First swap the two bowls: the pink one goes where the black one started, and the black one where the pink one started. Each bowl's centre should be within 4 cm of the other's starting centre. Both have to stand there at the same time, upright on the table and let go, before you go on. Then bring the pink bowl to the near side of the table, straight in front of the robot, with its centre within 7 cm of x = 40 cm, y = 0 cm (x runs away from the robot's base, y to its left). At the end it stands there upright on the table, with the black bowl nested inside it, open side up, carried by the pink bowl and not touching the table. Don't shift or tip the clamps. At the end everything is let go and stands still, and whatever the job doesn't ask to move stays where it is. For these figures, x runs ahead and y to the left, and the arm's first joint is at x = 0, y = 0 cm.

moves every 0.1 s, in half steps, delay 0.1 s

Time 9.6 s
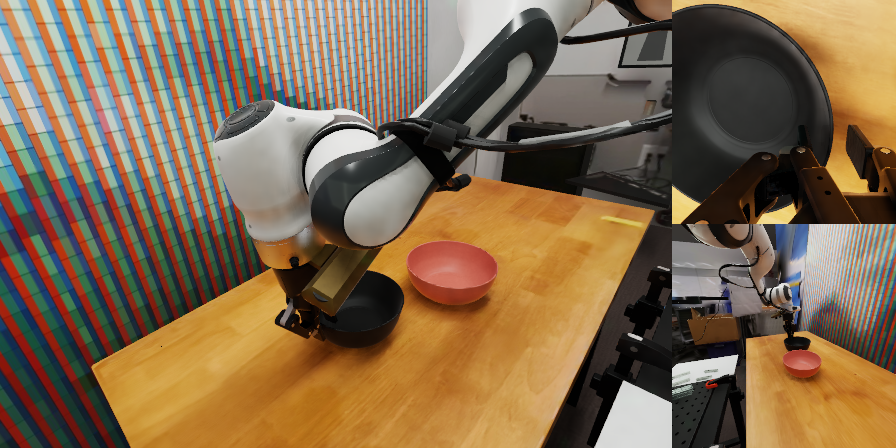C525 R489599358514597519445524420038e587483347

R498506508
R497506505
R496504503
hold
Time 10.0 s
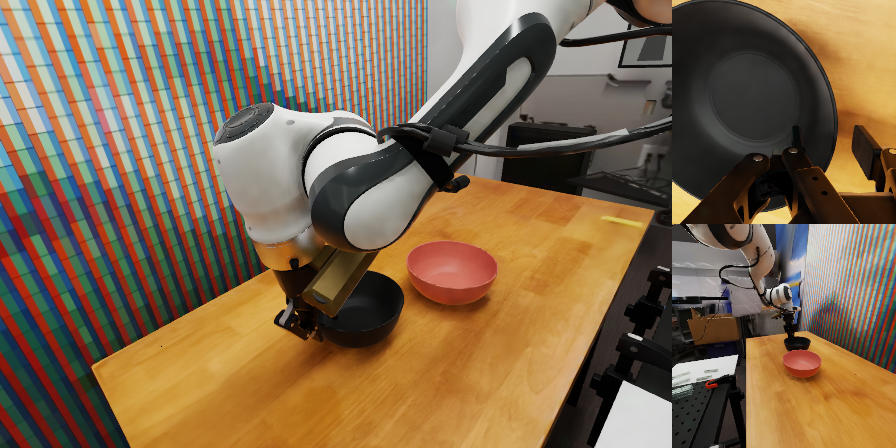C525 R489600359514597520446525420042e587483346

hold
hold
hold
hold
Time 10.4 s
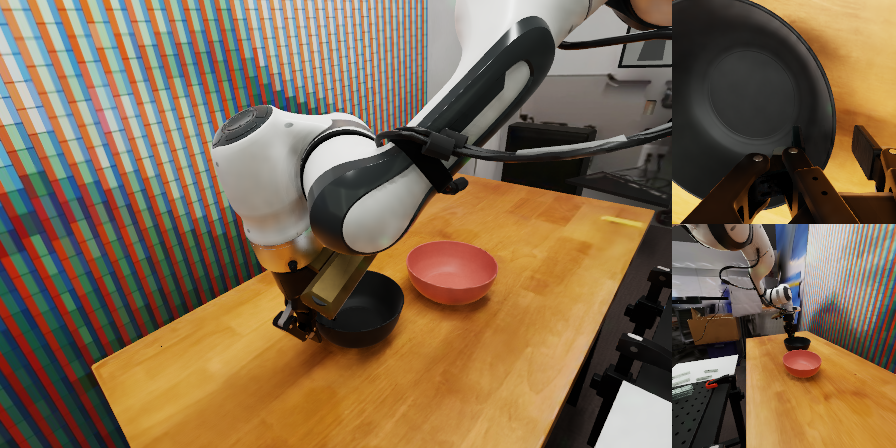C525 R488600359514597521446525420042e587484346

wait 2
R500478496
R496458489
R504422487498500499500
R517390484496500500500
R563396503492502503500
R613416521489502504500
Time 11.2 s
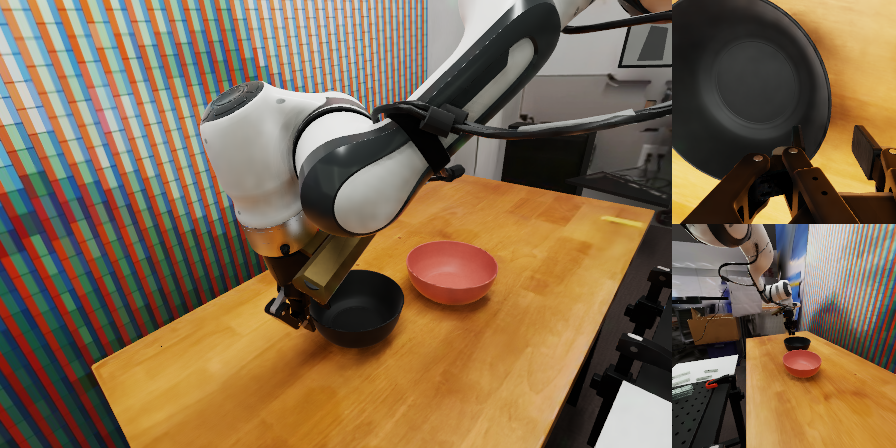C525 R486592359513597521445525420042e589480346

R658452541487502504500
R680480552483500507500
R692496554483500507500
R695498549485500508500
